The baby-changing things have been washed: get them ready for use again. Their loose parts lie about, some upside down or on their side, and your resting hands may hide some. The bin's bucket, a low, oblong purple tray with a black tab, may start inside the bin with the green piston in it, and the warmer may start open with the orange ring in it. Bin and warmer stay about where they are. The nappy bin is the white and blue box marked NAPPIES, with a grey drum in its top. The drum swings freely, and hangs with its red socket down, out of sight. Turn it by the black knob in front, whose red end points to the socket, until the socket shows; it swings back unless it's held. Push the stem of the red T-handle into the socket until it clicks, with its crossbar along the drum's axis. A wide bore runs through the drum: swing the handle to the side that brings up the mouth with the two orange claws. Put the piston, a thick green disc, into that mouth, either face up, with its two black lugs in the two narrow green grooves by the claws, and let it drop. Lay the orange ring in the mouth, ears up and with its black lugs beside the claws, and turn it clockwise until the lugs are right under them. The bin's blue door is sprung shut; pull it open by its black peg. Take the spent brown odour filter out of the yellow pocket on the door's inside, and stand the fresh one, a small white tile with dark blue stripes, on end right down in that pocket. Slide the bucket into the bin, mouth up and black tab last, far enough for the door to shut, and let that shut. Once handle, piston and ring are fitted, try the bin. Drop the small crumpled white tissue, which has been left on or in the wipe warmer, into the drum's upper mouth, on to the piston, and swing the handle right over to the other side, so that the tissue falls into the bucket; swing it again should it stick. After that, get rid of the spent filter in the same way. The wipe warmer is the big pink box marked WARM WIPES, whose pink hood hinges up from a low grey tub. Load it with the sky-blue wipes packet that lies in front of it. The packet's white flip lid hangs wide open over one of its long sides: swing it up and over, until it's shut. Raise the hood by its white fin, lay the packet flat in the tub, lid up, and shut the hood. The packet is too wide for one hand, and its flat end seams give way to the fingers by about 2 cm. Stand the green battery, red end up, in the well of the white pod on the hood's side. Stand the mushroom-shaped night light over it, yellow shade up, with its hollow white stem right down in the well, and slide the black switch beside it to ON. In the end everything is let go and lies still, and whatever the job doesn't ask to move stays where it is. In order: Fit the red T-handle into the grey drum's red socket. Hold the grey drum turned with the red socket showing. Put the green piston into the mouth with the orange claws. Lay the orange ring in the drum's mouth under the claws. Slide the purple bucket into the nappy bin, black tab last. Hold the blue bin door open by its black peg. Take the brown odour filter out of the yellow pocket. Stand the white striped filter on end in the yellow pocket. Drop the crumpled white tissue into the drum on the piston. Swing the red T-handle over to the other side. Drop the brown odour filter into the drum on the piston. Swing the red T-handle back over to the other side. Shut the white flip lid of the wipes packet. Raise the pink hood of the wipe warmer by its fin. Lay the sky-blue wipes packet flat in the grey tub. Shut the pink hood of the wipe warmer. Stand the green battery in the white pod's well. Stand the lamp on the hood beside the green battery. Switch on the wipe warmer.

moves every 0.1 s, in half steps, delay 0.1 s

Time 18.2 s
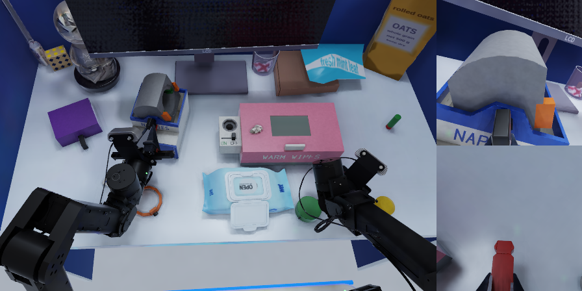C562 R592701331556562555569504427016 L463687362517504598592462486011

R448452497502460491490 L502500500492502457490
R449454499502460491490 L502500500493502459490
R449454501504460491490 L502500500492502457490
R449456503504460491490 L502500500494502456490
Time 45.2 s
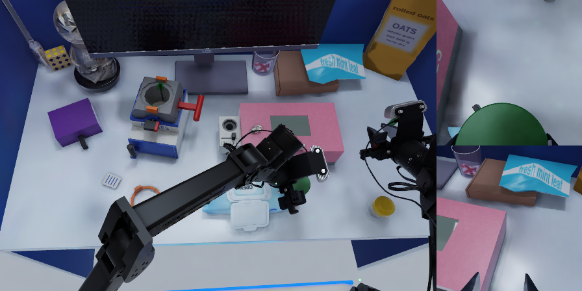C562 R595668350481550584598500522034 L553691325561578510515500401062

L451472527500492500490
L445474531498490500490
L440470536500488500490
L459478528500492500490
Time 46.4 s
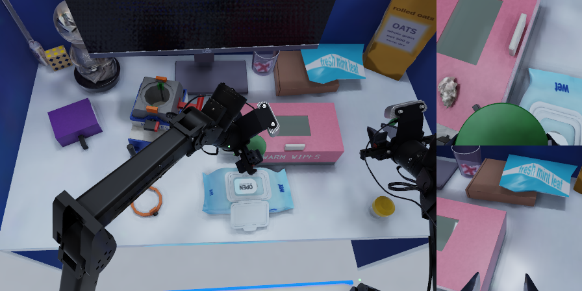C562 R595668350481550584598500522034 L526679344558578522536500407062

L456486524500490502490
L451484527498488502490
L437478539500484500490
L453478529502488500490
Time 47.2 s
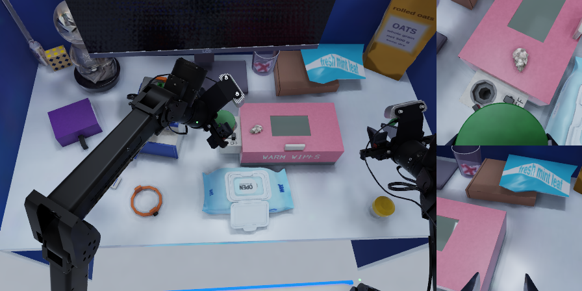C562 R595668350481550584598500522034 L507673357554578532551500414062

L457490526498490502490
L453494529498490502490
L435492539498486500490
L451496529498490500490
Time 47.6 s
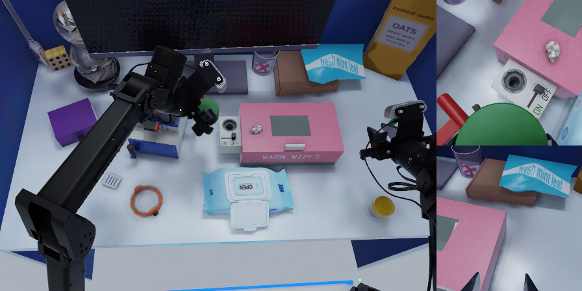C562 R595668350481550584598500522034 L497670363551578536557500418062

L457498526498494500490
L453498529498494500490
L446496533498492500490
L436502535498490502490
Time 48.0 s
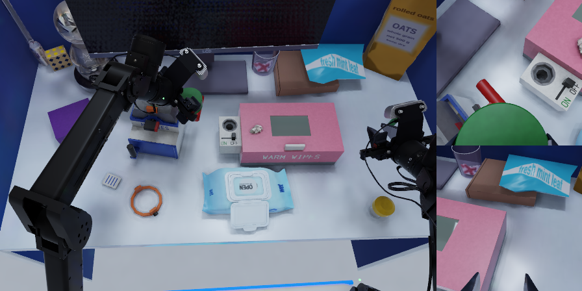C562 R595668350481550584598500522034 L487668370549578540563500422062

L443506529498494500490
L461508519
L469508517498498500490
L471508517
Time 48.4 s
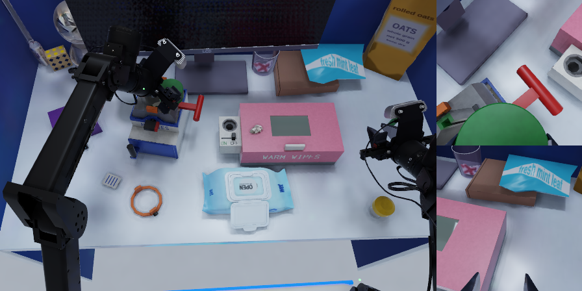C562 R595668350481550584598500522034 L477669376546578542567500426062

L472508514
L476508510
L479506509500500500490
L487506507
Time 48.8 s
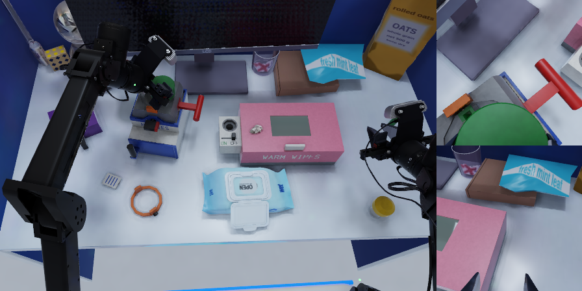C562 R595668350481550584598500522034 L471670379546578542568501426062

L489504507
L489506507
L489504507498500500490
L487504507
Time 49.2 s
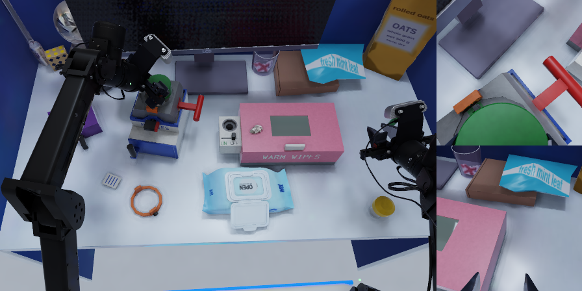C562 R595668350481550584598500522034 L469670380546578543568501426062

L492506502
L498506498
L500504498
L502504498
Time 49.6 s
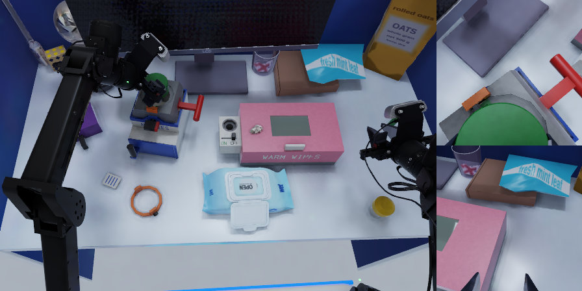C562 R595668350481550584598500522034 L468670381545578543568501427062

L502504498
L502504498
L502504498
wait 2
L500506500
L500510500
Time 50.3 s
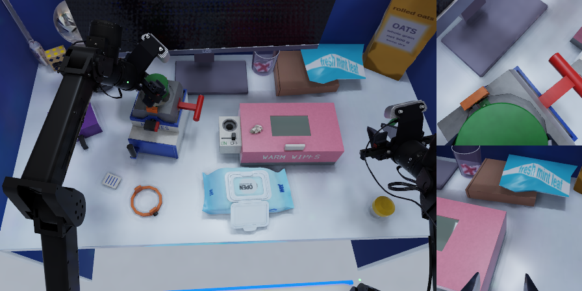C562 R595668350481550584598500522034 L468671380545579542568500426062

L498508502
L498504502
L497500503
L497500503
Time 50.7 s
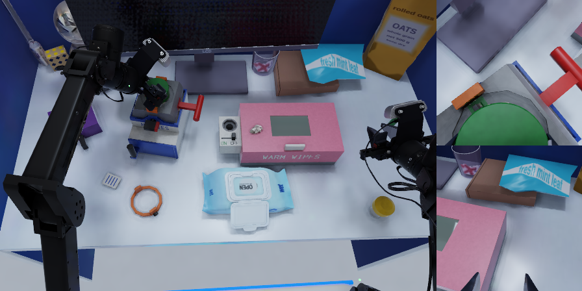C562 R595668350481550584598500522034 L468675380545580540568499426062

L499496504504502499490
L498496502
L498500502
L498506502
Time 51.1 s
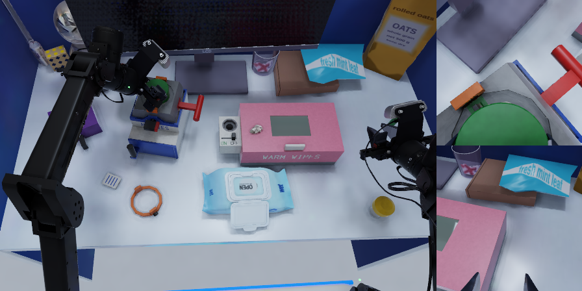C562 R595668350481550584598500522034 L468676380546579540567499426062

L498500502
L498504500
L496508501
L496512501
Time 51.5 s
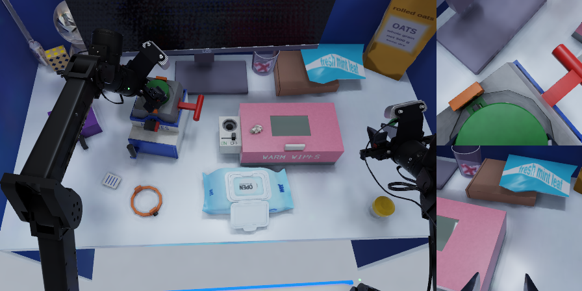C562 R595668350481550584598500522034 L468677381547578541567499425062

L496514501
L498508500
hold
L498496500
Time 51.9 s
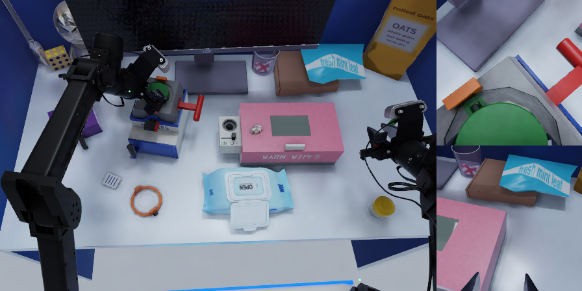C562 R595668350481550584598500522034 L467680381547579541567499426062

L498496500
L498496500
L498496500
L498496500
L498496500
L498496500
L498496500
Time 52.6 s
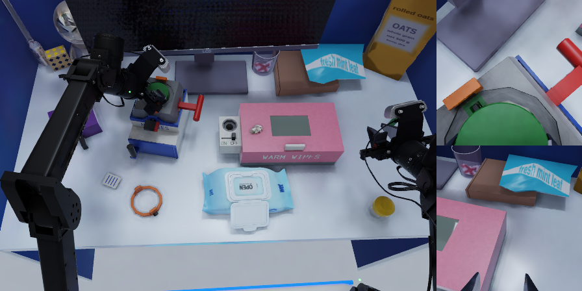C562 R595668350481550584598500522034 L467680381546579541567499426062

hold
L498498500500500500514
L498498500500500500513
L500498500500500500509
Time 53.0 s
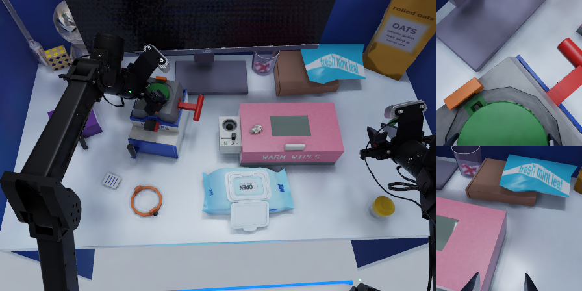C562 R595668350481550584598500522034 L467679381546579541567500426068

hold
hold
hold
hold
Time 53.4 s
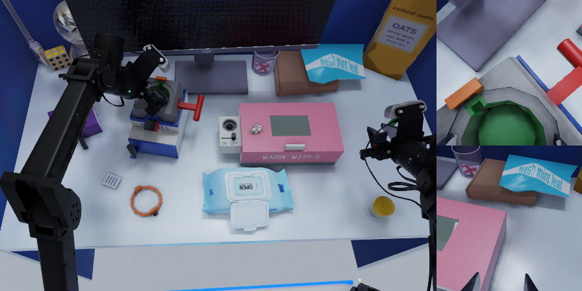C562 R595668350481550584598500522034 L467679381546579541567500426073

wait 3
L487472489
L474444475
L476448458502490500500
L486468448502482498500
L502504444502470498500
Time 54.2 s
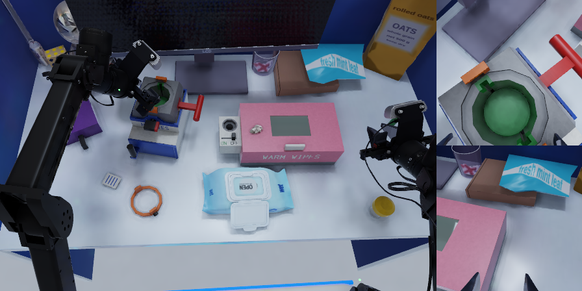C562 R595668350481550584598500522034 L463671375544579543570501428073

L510524442502460498500
L510528444503454497500
L509526447505454497500
L507526447505452497465
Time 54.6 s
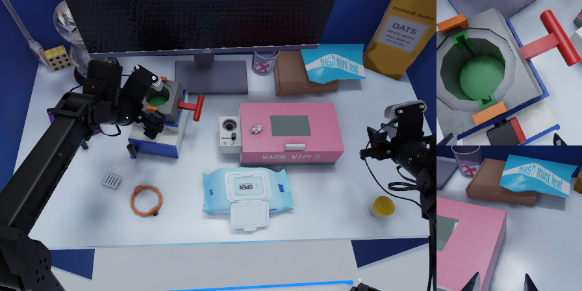C562 R595668350481550584598500522034 L465675361533579552584501446073

L506528445503452497465
L506528443503452495477
L503530442503450495495
L505532439503450497500
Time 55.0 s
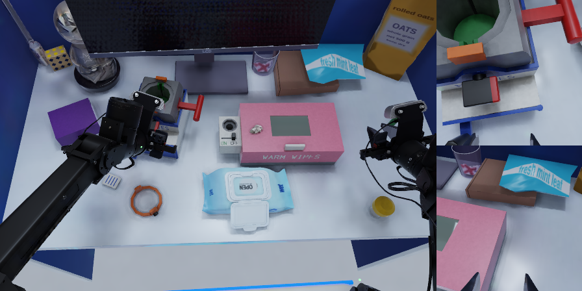C562 R595668350481550584598500522034 L466681349518578560596501471039

L505532439503450497500
L500520465502466498500
L498520464502466498500
L498528447502460500500
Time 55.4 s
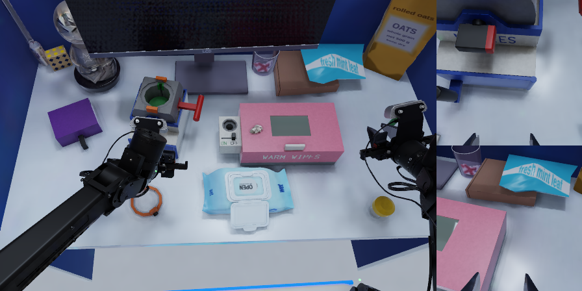C562 R595668350481550584598500522034 L468685339504577563600500494039

L501524457500470500500
L495526458500466500500
L496528448502460500500
L500538428500454502500
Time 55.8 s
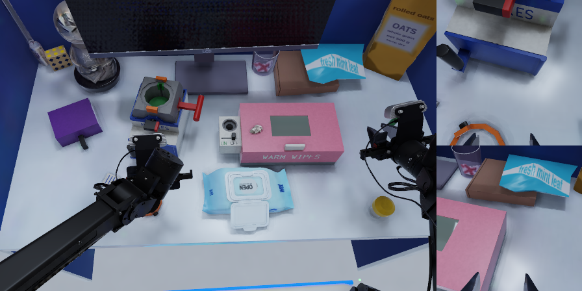C562 R595668350481550584598500522034 L469689330492577563599499514039

L496538429500452502500
L493536434500452502500
L491532443501458504500
L490524455503466503500
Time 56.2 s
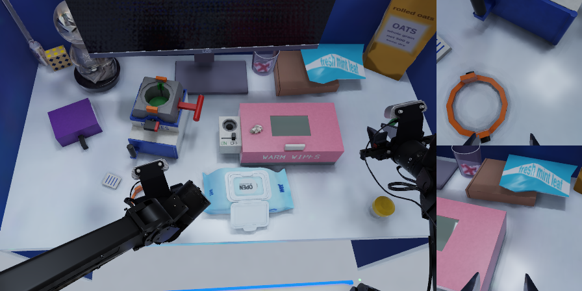C562 R595668350481550584598500522034 L471695317477578558592498538039

L490512476503478503500
L492510481503482503500
L494510481503482505500
L493512479501484506500
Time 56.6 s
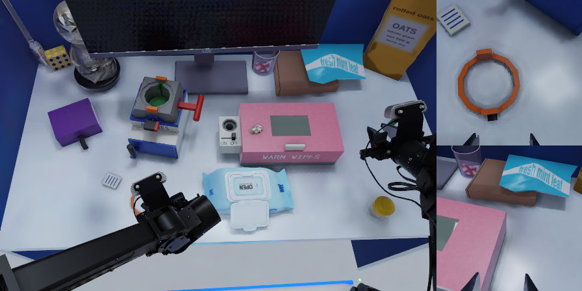C562 R595668350481550584598500522034 L471697311470578555586498551039

L492510483501486506500
L491508486501488506500
L493508485501490506500
L493508485501490506500
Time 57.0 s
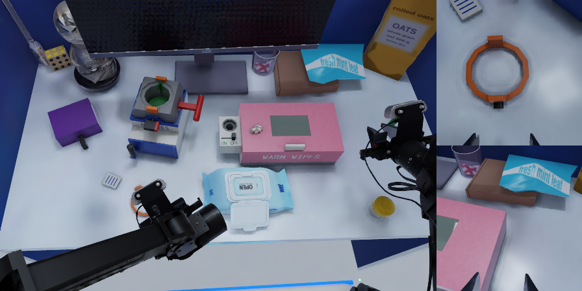C562 R595668350481550584598500522034 L471699308466578552582498557039

L493508485501490506500
L492506490501492506500
L491504496501496506500
L492502500501498506500
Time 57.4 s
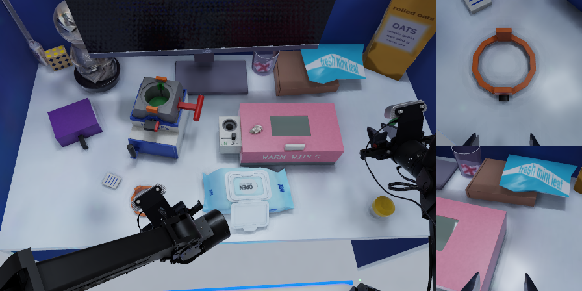C562 R595668350481550584598500522034 L472700306463578551579497561039

L492502500501500506500
L492502500501500506500
L492502500501500506500
L492502500501500506500
L494502499
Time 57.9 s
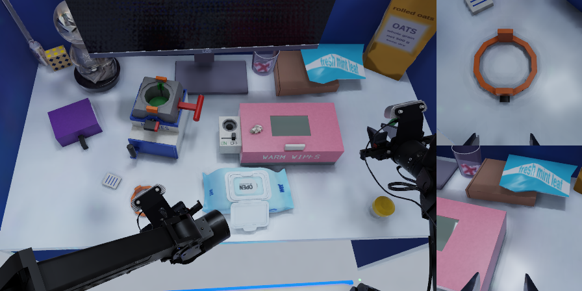C562 R595668350481550584598500522034 L471700306462577551579498561039

hold
hold
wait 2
L489518515
L481534527
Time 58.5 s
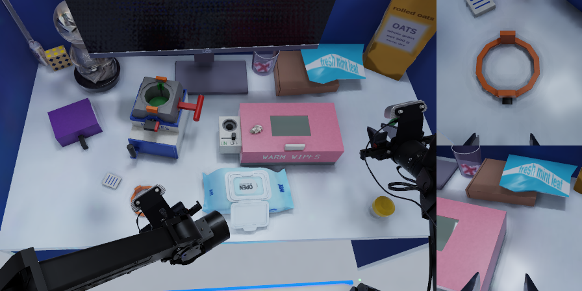C562 R595668350481550584598500522034 L470701306461577551579499561039

L486530528
L492524526
L493522524
L490522521
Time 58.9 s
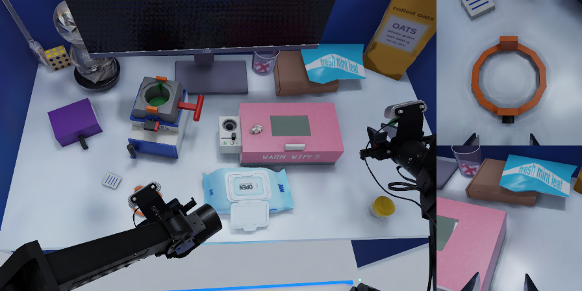C562 R595668350481550584598501522034 L467706310461577551579499562039

L494516518
L495514515
L498508511
L498508511
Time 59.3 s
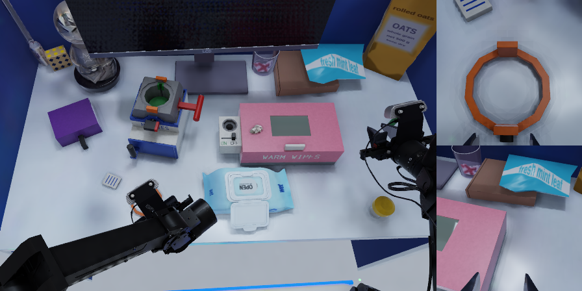C562 R595668350481550584598501522034 L465709312461577551579499562039

L498510511
L496512511
L496510511
L500506508
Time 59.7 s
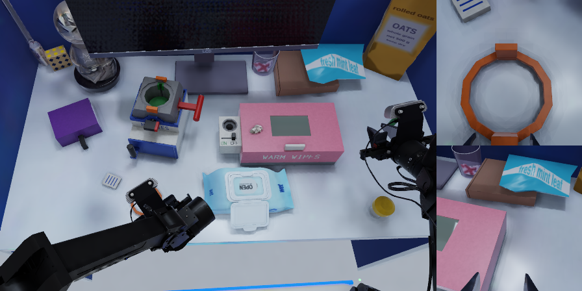C562 R595668350481550584598501522034 L464711314461577551579499562039

L501502506
hold
hold
L502500502500500500469
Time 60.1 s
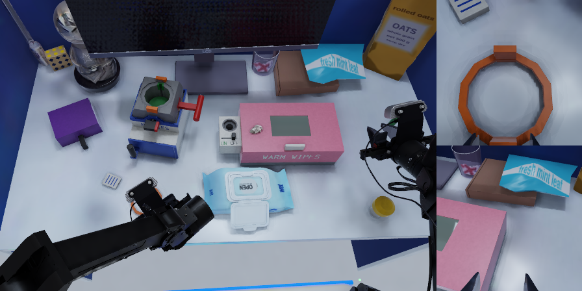C562 R595668350481550584598501522034 L464712314461577551579499561039

L502500502500500500469
L500500502500500500482
L500500502500500500490
L502500502500500500490
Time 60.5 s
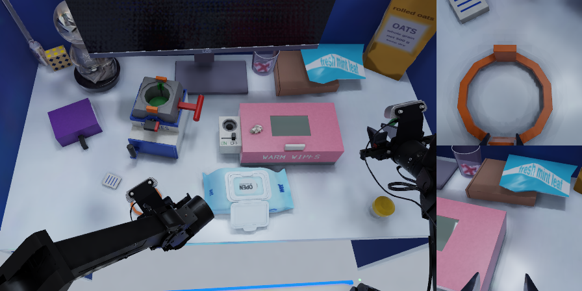C562 R595668350481550584598501522034 L464712314461577551579500561018

L502500502500500500490
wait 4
L500468502
L499434506
L499412523500504500490
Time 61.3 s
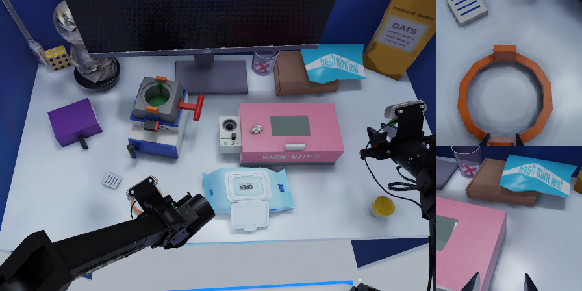C562 R595668350481550584598501522034 L465708315461577551579499561018

L496412538498506500490
L497412558498510502490
L499410568498512502490
L501410576496514501490
